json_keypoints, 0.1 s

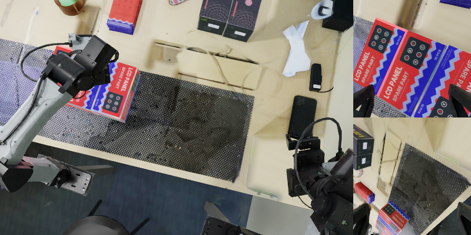R 284 -310 306, 45 25 -86, -74 -42 -52, 98. L 334 290 215, 28 38 -88, 45 -86 -22, 83. Camera 171 -45 1035, 14 5 -99, 33 -94 0
{"right": {"points": [229.4, -339.7, 409.3, 327.4, -284.7, 336.9, 239.6, -334.8, 276.0]}, "left": {"points": [300.0, 245.1, 321.2, 357.1, 245.8, 203.8, 310.4, 334.6, 226.7]}}

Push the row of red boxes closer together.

{"right": {"points": [229.6, -339.5, 409.2, 327.7, -284.4, 336.9, 239.7, -334.6, 275.9]}, "left": {"points": [280.7, 299.5, 365.5, 351.8, 280.7, 253.7, 287.2, 379.6, 258.5]}}
